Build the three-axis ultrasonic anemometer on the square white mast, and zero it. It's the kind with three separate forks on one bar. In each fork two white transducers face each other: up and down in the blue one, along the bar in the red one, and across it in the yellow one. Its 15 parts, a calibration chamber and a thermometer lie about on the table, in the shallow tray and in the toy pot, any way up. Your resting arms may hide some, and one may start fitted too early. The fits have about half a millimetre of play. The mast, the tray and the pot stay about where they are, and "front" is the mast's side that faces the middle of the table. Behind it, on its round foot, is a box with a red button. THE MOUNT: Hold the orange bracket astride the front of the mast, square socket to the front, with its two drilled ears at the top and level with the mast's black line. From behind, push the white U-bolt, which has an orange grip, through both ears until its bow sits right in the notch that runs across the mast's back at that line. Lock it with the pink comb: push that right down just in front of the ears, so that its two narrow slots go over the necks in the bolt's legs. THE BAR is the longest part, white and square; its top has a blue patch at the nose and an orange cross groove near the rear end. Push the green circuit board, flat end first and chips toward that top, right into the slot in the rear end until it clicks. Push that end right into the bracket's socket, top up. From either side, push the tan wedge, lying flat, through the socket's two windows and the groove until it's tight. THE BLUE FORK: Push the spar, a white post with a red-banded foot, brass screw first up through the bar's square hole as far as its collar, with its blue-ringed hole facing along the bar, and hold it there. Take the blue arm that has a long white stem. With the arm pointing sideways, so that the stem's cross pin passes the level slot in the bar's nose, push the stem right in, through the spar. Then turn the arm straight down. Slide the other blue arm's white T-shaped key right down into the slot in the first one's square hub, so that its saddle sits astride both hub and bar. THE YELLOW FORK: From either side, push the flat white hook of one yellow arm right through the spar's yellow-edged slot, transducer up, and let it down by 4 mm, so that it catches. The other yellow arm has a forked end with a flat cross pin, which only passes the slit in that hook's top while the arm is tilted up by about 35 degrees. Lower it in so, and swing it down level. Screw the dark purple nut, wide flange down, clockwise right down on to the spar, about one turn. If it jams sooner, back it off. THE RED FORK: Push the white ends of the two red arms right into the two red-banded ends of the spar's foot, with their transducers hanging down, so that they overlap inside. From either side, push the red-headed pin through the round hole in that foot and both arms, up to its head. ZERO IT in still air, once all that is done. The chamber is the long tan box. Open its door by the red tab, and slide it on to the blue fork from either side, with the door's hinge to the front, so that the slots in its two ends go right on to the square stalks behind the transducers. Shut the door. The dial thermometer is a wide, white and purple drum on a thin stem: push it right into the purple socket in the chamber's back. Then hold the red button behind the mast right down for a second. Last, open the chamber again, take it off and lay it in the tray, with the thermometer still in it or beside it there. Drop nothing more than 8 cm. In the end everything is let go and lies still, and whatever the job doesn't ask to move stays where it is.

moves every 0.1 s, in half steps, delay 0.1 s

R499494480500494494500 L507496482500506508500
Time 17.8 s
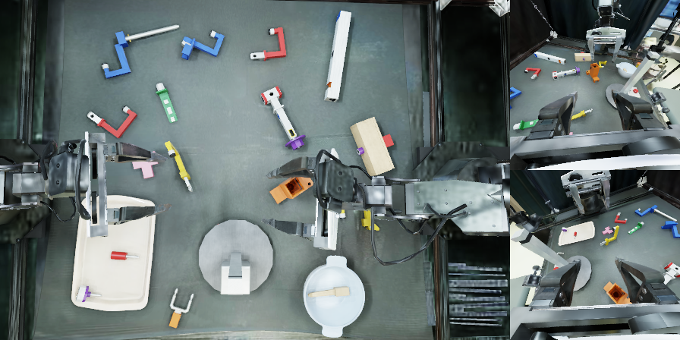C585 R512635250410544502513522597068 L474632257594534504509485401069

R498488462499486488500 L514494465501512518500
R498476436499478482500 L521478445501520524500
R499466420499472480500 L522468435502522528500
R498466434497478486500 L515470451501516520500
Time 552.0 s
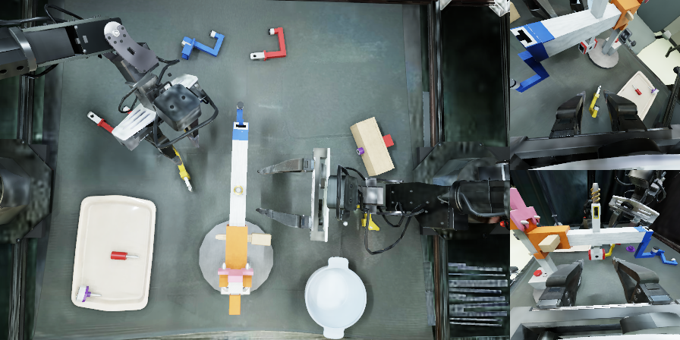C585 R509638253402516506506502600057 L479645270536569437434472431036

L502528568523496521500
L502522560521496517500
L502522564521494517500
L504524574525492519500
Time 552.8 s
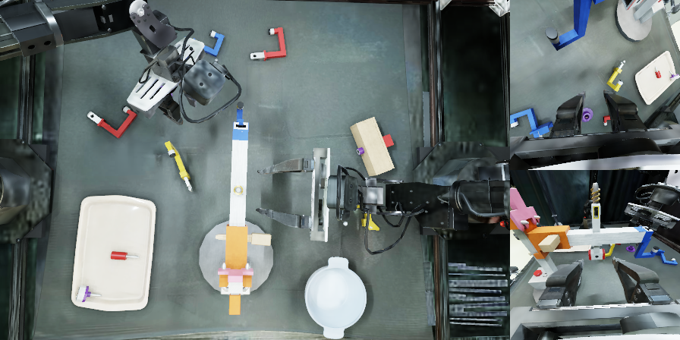C585 R509638253402516506506502600057 L478653291520589459445475420036

L509512578525492513500
L511512584527490512500
L512508565521492509500
L514508565520492507500
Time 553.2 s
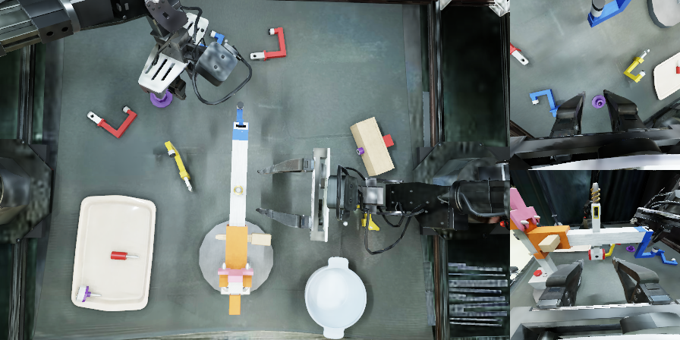C585 R509638253402516506506502600057 L478655304513595473452482414036

L514506571523490509500
L517506577522490507500
L518506573520492507500
L515504553516494503500
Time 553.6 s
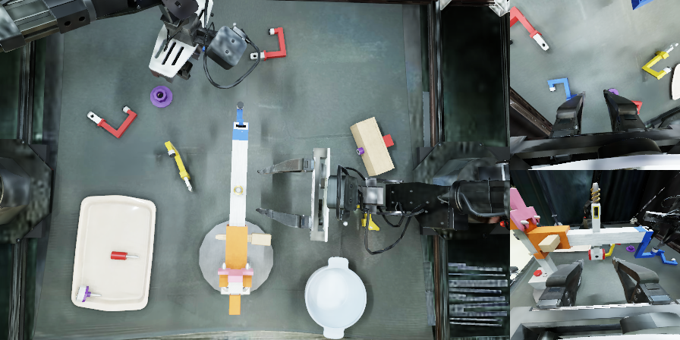C585 R509638253402516506506502600057 L479657315508598484458489410036

L517504543512496501500
L516502539512496499500
L516502537510496499500
L516500531510496499500
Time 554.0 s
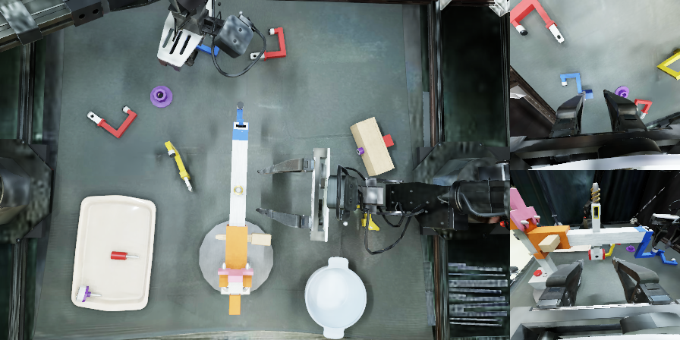C585 R509638253402516506506502600057 L480658321505599491460494408036

L515500525508496498500
L517502521506498498500
L519502521
L519502521
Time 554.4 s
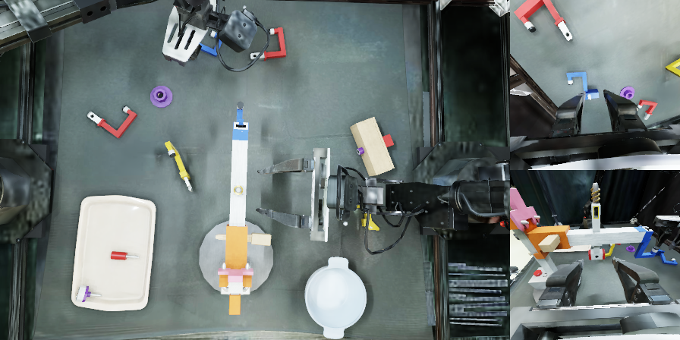C585 R509638253402516506506502600057 L481659325504600494462496408036

L517502521504498498500
L515500519
L513498513
L511496509
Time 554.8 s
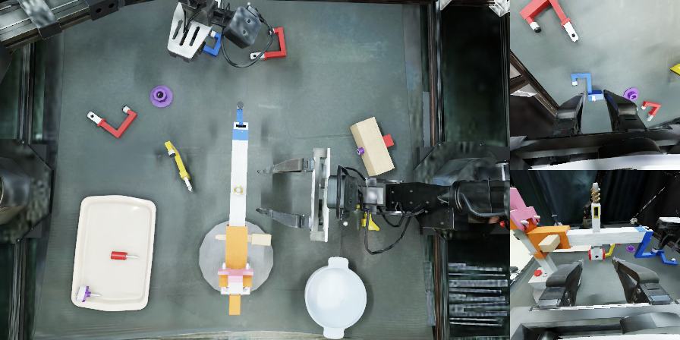C585 R509638253402516506506502600057 L483660327504600495462496407036

L508496508
L508496508
L509496510
L508496508
L508496508
L508496508
L508494508
L508496508
L508496508
L508496508
L508496508
L510496507
L508496508
L509508510504500498500
L509518510506498498500
L509526512506498498500
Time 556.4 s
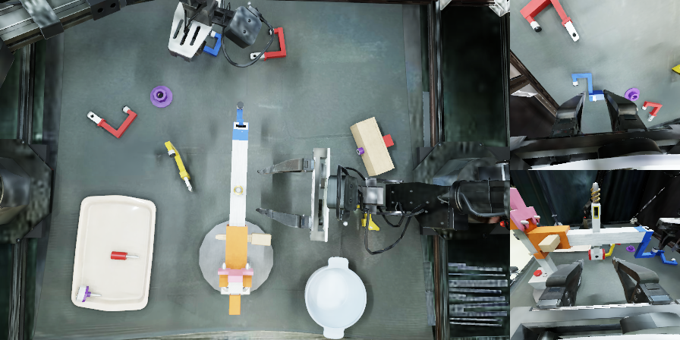C585 R509638253402516506506502600057 L483661327504600495463497407036

L508530508506498498500
L506534506
L506530504
L506522502
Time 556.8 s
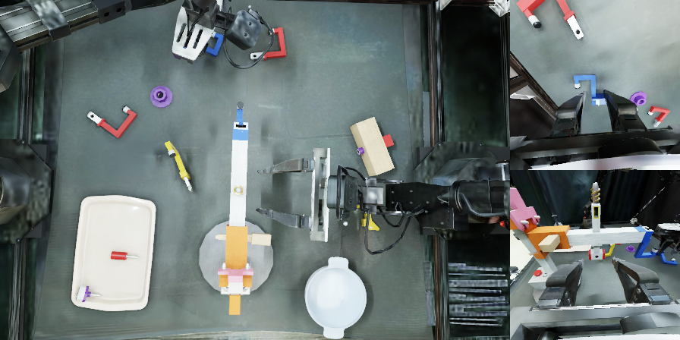C585 R509638253402516506506502600057 L483665329504600498464499407036

L506520500
L506520502
L506516502
L506518500
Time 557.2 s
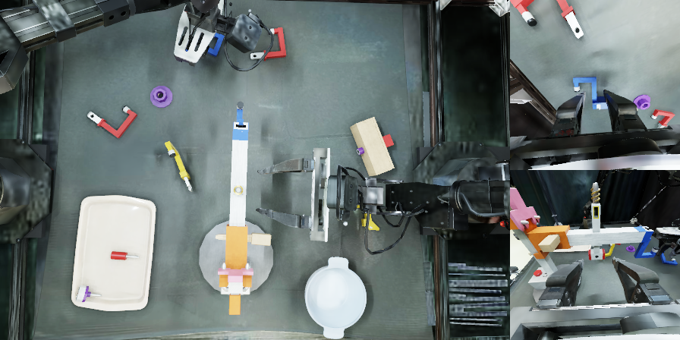C585 R509638253402516506506502600057 L483668329504600498464499407036

L506518500
L506516500
L506510500
L506506500
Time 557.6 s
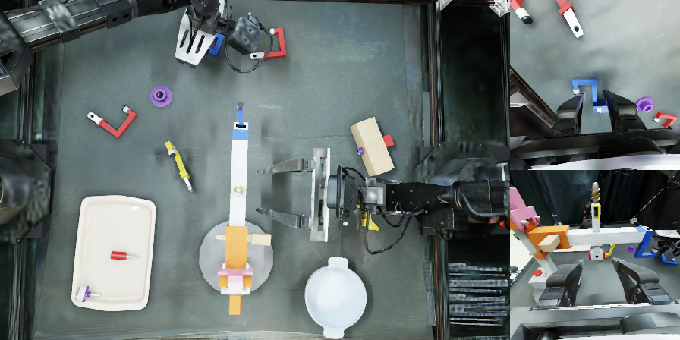C585 R509638253402516506506502600057 L484671329504600498464499407036

L504504500
L506502500
L506502500
L506502500
L506502500
L506502500
L506502500
L506502500
L506500500
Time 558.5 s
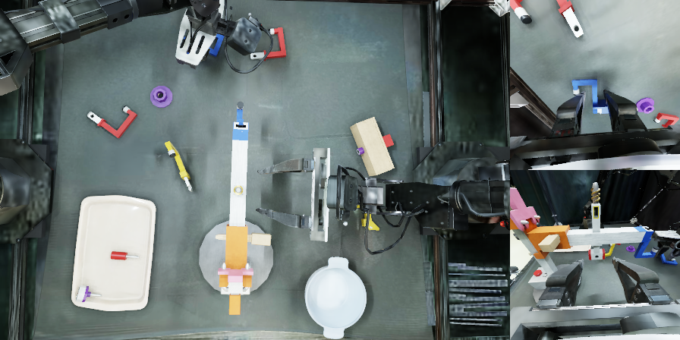C585 R509638253402516506506502600057 L484671329504600498464499407036

L506500500
L504502500
L504500500502500500464
L504502498502500500464
L506500500502500498478
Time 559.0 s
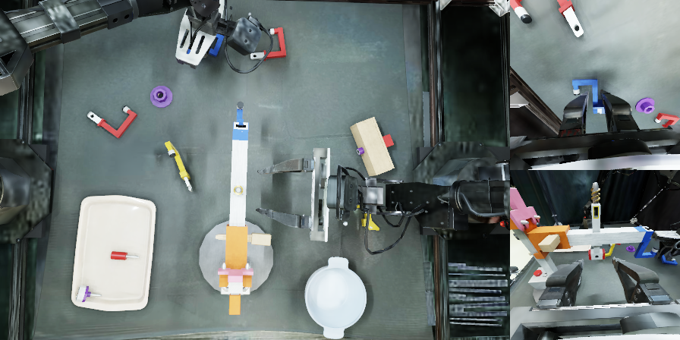C585 R509638253402516506506502600057 L483671329504600498464500407016

L506500500502500498492
L506500500502502498492
L506500498500502498492
L504500500
L506500498
L506500498
L506500498
L506500498
L506500498
L506500498
L506500498
L506500498
L504500500
L504500500
L504500500
L506500498
L504500498
L504500498
hold
R514500507500504500500 L504482500
R529502512500506500500 L504464498
R551502521502510502500 L513450509510494493492
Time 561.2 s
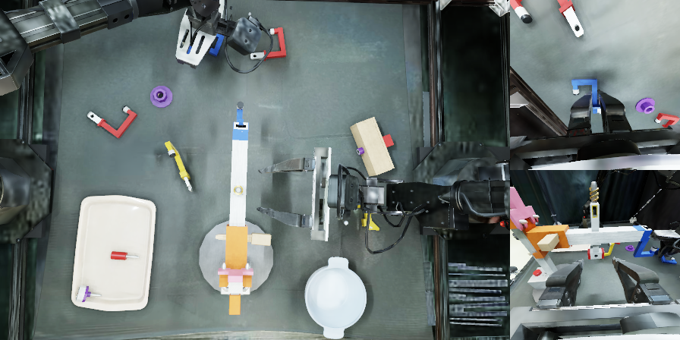C585 R510639254402517507508502600057 L483671329504600498464499407009

R566502526502512502500 L523434523521490487492
R572502536504516500500 L534432532529486478492
R575506542504518498500 L538442528529488476492
R562506538504518498500 L531456522523490479492
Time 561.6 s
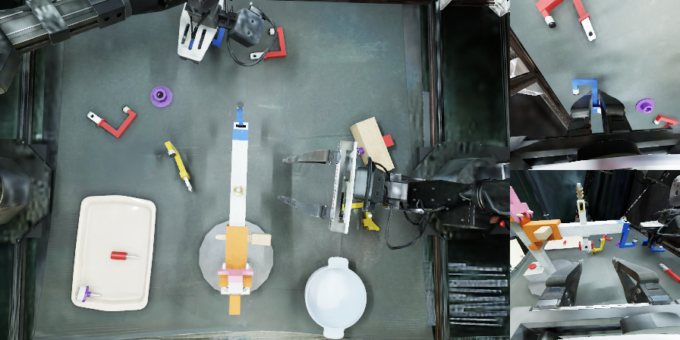C585 R521639259403516515516501599057 L486665332509599507471510405009

R533512550504524498500 L533454522525488477492
R510516562504530496500 L535448524528484472492
R479518555502528496500 L541440522530486466492
R453514549500526498500 L545434521530488462492
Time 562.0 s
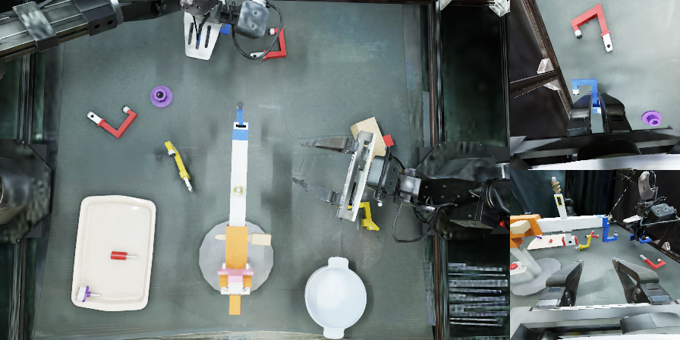C585 R526641267406518529529499596057 L491661336520595522482526405009

R446508537500520500500 L547430515528490460492
R452506529498514500500 L547430511526490458492
R471502520498508500500 L546426503522494457492
R487502513 L548424497520496457492
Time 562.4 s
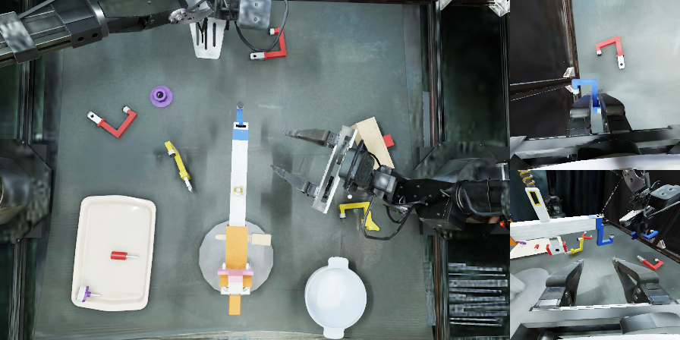C585 R518643272409518538539499592057 L498654339538585537496541409009

R494500508 L545424487517498455492
R496500506 L547422481515500453492
R498498506 L546426469511504453492
R498498506 L544426465507506451492
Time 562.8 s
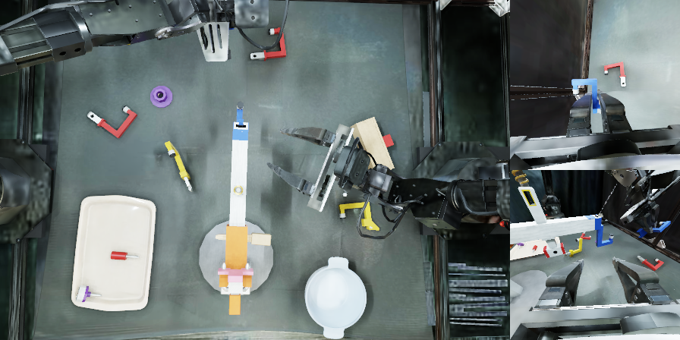C585 R517643273410518539539500592057 L505645337556570545510547413009

R498496506 L540426460505508452492
R498500506 L537426456503508452492
R498498506 L533428450501508452492
R496496506 L529430446499508452492
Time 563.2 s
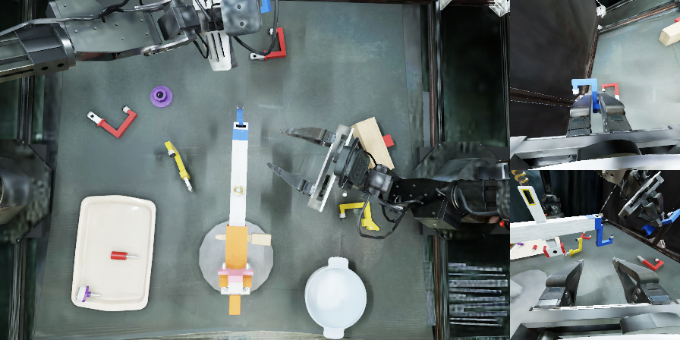C585 R517643273410519539539500592057 L511636331574552543520544413009

R498498506 L523430443497510452492
R498498506 L517430441497512454492
R498498506 L514434433495516456492
R496498506 L510434429495518456492
